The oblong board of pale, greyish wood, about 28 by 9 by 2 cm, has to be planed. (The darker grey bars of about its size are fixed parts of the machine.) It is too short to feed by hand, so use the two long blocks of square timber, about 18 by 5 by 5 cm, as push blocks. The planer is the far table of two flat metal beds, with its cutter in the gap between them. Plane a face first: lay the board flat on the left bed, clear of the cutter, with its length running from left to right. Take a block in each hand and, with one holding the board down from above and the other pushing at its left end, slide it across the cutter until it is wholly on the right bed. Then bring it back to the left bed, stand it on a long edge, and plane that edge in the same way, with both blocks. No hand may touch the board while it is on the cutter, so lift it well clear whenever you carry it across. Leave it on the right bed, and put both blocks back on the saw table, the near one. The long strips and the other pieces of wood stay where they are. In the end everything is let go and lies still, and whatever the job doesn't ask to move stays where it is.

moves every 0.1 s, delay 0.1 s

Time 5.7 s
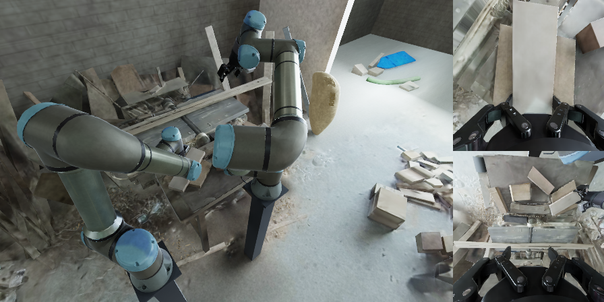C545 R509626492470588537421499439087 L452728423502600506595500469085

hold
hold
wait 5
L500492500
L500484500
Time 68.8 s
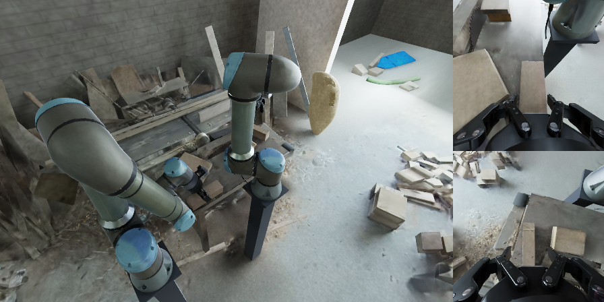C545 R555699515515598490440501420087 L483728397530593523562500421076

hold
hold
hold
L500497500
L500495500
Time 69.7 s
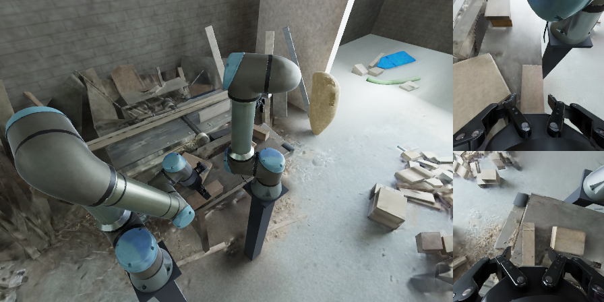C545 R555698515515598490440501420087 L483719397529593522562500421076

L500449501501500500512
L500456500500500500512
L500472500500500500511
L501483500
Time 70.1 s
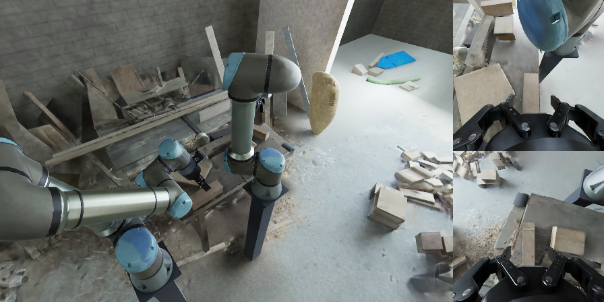C545 R555698515515598490440501420087 L483702397530593523562500421087

L500495500
L500497501
hold
hold
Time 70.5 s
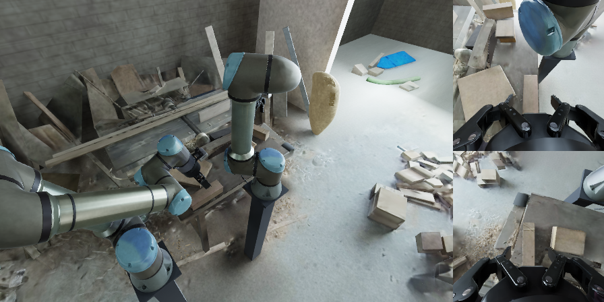C545 R555698515515598490440501420087 L483701397530593523562500421087

hold
hold
hold
hold
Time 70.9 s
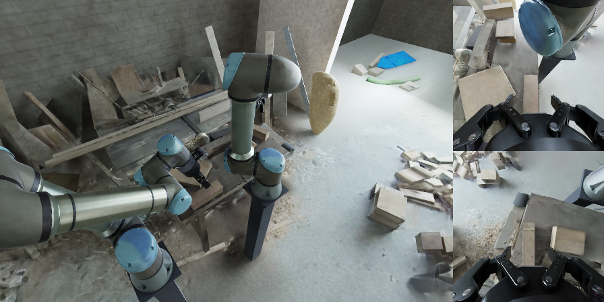C545 R555698515515598490440501420087 L483701397530593523562500421087

hold
hold
hold
hold
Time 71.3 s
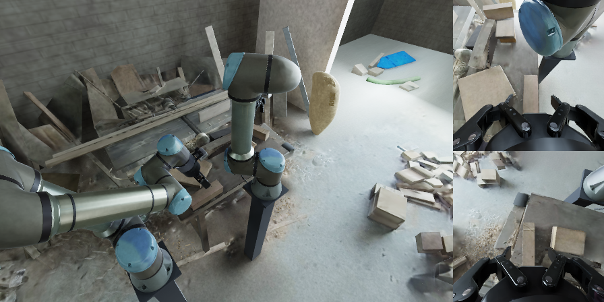C545 R555698515515598490440501420087 L483701397530593523562500421087

hold
hold
hold
hold
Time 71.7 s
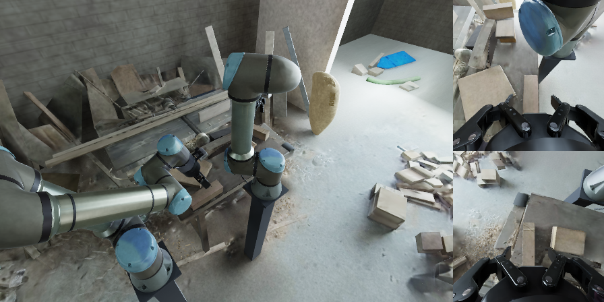C545 R555698515515598490440501420087 L483701397530593523562500421087

done
